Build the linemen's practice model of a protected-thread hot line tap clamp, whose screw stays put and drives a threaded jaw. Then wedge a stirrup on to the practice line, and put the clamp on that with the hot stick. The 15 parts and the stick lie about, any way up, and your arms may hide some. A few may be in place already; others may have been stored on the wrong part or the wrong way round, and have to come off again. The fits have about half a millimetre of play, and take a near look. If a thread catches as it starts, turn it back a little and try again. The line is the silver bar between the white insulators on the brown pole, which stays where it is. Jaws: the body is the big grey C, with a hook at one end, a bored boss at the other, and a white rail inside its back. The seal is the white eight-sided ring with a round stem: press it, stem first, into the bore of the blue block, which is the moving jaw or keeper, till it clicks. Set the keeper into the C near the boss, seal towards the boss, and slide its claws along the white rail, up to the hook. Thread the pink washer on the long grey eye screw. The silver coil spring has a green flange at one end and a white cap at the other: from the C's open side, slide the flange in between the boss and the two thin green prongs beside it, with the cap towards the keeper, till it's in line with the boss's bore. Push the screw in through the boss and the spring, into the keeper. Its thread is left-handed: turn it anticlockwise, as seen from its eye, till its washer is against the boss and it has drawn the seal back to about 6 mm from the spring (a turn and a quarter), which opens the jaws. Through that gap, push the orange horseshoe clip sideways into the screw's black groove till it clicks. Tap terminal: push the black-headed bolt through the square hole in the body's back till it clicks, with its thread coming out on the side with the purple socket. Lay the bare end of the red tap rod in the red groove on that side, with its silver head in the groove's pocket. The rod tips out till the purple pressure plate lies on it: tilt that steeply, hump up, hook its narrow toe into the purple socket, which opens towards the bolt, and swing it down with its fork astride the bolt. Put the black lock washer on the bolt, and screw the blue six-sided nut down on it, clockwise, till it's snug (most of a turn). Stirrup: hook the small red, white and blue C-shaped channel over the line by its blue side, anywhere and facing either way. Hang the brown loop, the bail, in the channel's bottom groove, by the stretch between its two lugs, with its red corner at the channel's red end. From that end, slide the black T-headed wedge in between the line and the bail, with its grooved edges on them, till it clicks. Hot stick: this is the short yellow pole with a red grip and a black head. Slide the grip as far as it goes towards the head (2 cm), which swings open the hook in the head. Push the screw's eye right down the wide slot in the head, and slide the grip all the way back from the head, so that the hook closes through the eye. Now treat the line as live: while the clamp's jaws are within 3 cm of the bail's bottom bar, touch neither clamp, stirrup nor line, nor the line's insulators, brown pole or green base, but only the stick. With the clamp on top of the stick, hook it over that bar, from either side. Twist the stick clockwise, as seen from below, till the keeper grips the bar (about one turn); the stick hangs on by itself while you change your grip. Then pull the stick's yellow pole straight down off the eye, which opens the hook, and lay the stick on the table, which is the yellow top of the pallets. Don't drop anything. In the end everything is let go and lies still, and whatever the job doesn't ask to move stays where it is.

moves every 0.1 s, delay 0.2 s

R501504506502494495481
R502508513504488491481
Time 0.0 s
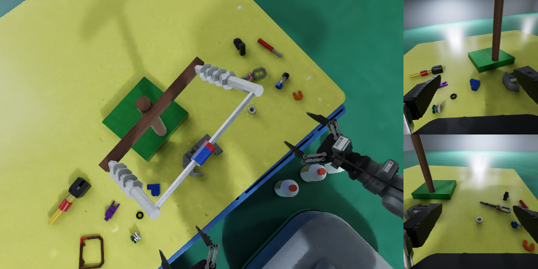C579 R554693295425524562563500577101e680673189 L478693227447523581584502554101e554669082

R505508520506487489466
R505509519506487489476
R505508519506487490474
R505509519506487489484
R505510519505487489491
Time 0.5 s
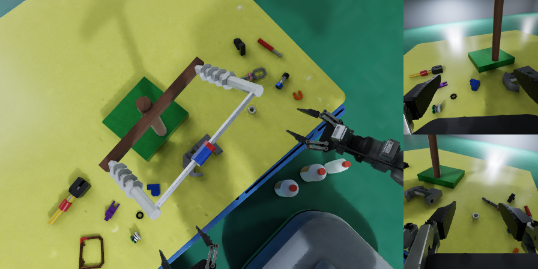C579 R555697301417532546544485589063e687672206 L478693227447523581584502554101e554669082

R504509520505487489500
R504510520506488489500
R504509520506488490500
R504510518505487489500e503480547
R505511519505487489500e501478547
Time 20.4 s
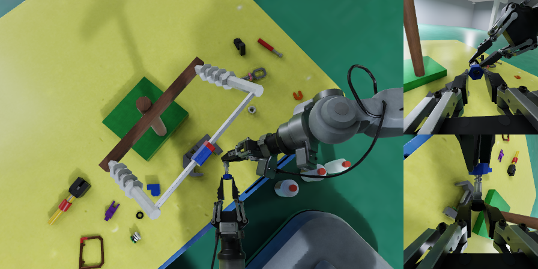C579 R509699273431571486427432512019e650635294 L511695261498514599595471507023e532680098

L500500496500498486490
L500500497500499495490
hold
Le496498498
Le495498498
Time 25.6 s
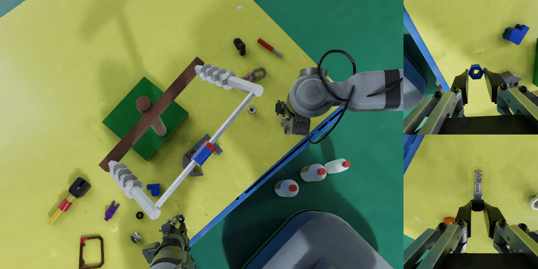C579 R560731315504598519400503508019e640626299 L479719233506594532450475583023e490668122

Re498491502 L478513488484503504490
Re497489503 L484509492489502503490e476469517
R501499502 L488509495493501502490
L491511496495501501490
L495511498496501501490
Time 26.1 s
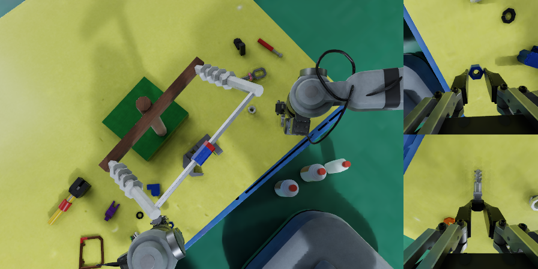C579 R560731315504598519400503508019e639624299 L471725228503600508456494590023e475652132

L496508498e494491506
Re497492502 L497506499498500501490e494490505
Re497490502 L494506497497500501490
R500500502 L496507499497500501490
L496507498
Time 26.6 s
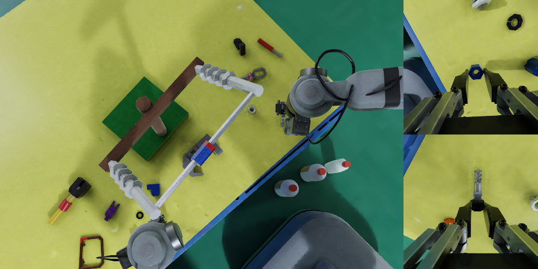C579 R560731314504598518400503508019e639622300 L469729227501600502457499590023e473649135

L498504499e497495503
L498501500e497494502
L497499500
L498499500
hold
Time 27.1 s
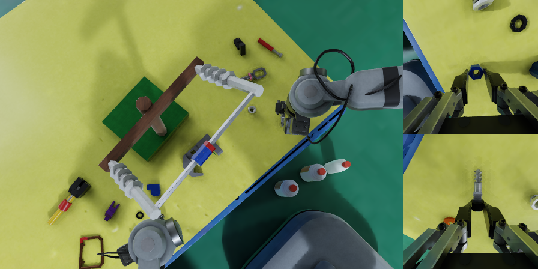C579 R560731315504598519400503508019e638621300 L468732226501600500458500591023e472648137

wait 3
R500503500 L499503501
R501506500499500499490 L498505501499501501490
R502508499499500498490 L499507500
R501508500 L500507500
R501507499 L499507500
R501507500e493496501 L500508499e498497500
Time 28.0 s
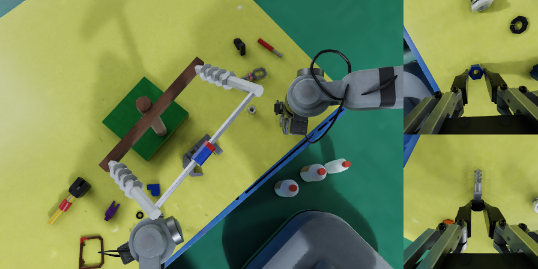C579 R560733315505598518400504508019e637622300 L468733227500600499458501591023e472648137

R501504501e494495501 L501505499e498496500
R501501501 L500502499
R501501501 L500502499
R502501501 L500502499
R502501501 L500502498
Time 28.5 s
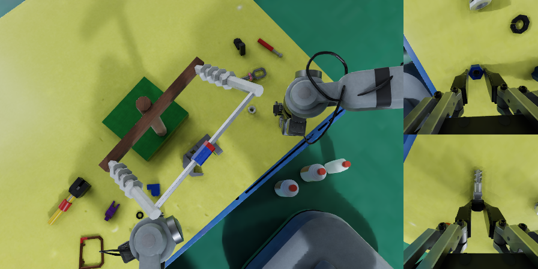C579 R560735315506598518400504508019e635621300 L467735227500600500458500591023e472647138

R501501501 L500502498
R501501500 L500502499
R502501501 L500502499
R502501501 L500502498
R501501500 L500502498
L500502499
R502501501 L500502499
R502501501 L500502498
R501501500500500499514 L500502498500500501515
R501501500500500499514 L500502499500500501515
R501501501500500499511 L500502499500500500512
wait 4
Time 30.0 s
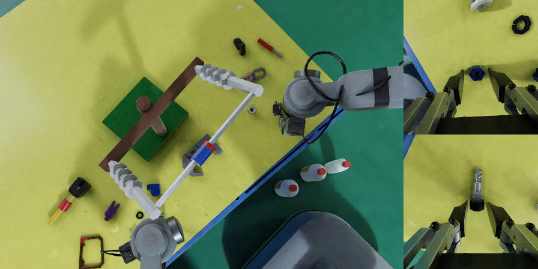C579 R560736315507598518400505508031e635621300 L467735227499600500458500591036e472647138

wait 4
R498486496
R496472493
R483472492496505504525
R475481490491510507525
R473488492489511508540
R471492492489512508540
R471494493489512507538e490501501
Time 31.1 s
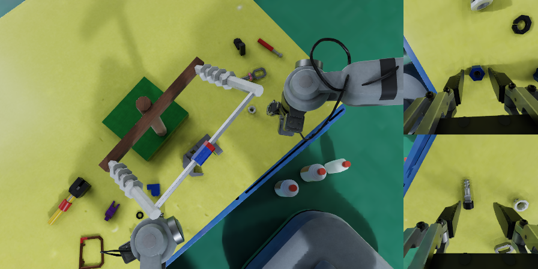C579 R554726309503600508401502517056e634619301 L467735227499600500458500591036e472647138

R471495492489512507522e490501500
R472495495490512507510
R472496493489512507500
R471497492488512507500
R471497492489512507500
